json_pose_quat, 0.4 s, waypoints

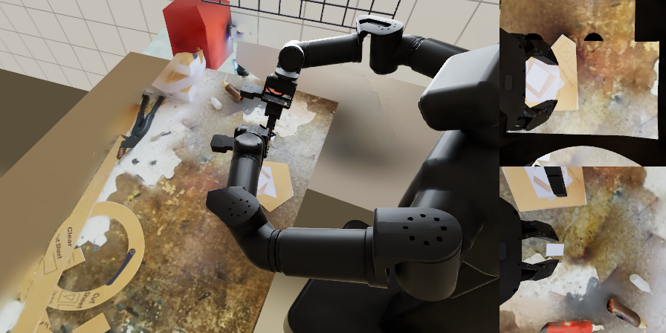R 547 -141 17, 9 4 -99, 38 -92 0, 51. L 488 56 2, 0 0 -100, 44 -90 0, 93. Camera 106 524 942, 36 -44 -82, -78 -63 0
{"right": {"position": [0.547, -0.141, 0.017], "rotation": [0.010, -0.980, -0.194, -0.050], "gripper": 0.051}, "left": {"position": [0.488, 0.056, 0.002], "rotation": [0.001, 0.975, 0.223, -0.002], "gripper": 0.093}}

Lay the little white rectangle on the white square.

{"right": {"position": [0.547, -0.141, 0.009], "gripper": 0.050}, "left": {"rotation": [0.001, 0.975, 0.224, -0.002], "gripper": 0.077}}
